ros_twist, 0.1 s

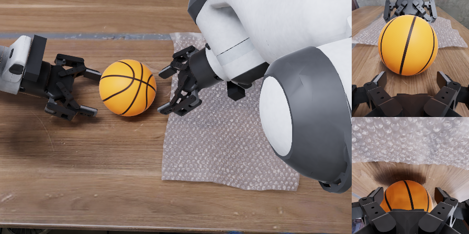R 569 16 54, -2 72 -69, -100 -1 2, 85. L 569 160 43, -2 -90 -44, -100 1 1, 85. Camera 20 -20 883, 51 1 -86, 2 -100 0

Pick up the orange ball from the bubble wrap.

right_twist: {linear: {x: 0.001, y: 0.062, z: -0.041}, angular: {x: 0.00, y: 0.00, z: 0.00}}
right_gripper: {position: 0.085}
left_twist: {linear: {x: 0.000, y: -0.064, z: -0.026}, angular: {x: 0.00, y: 0.00, z: 0.00}}
left_gripper: {position: 0.085}
